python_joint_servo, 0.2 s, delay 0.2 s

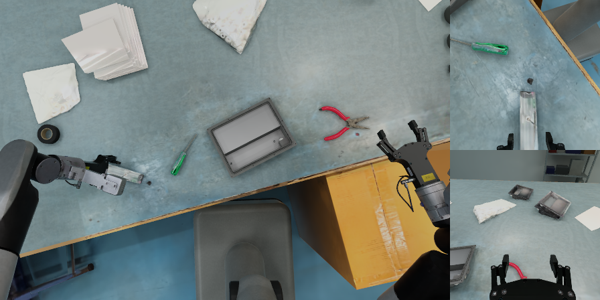R joints -8 18 32 -127 10 49 40, 455 -329 224, 92 25 -30, 27 -96 1, 69. L joints 67 117 -30 -74 -29 -24 -60, 373 416 41, -8 -29 -95, -96 29 0, 55. Camera 381 81 908, 6 0 -100, -2 -100 0
right.servo_j([-0.137, 0.311, 0.557, -2.208, 0.168, 0.854, 0.704])
right.gripper.move(0.069)
left.servo_j([1.162, 2.047, -0.528, -1.289, -0.507, -0.421, -1.046])
left.gripper.move(0.055)

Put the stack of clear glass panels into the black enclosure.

left.servo_j([1.245, 2.081, -0.542, -1.240, -0.511, -0.450, -1.004])
left.gripper.move(0.056)
